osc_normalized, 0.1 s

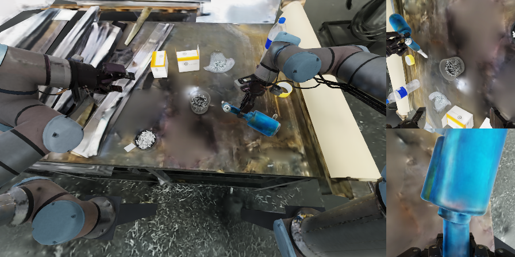R 442 -159 167, -37 31 -88, -87 22 44, 36. L 444 282 342, 45 -57 -68, -4 75 -66, 88. Camera 71 23 760, 44 4 -90, 5 -100 -2

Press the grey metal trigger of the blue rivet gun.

[0.009, 0.016, 0.011, 0.013, 0.032, -0.026, 1.00, 0.013, -0.032, -0.012, -0.027, 0.001, 0.001, -1.00]
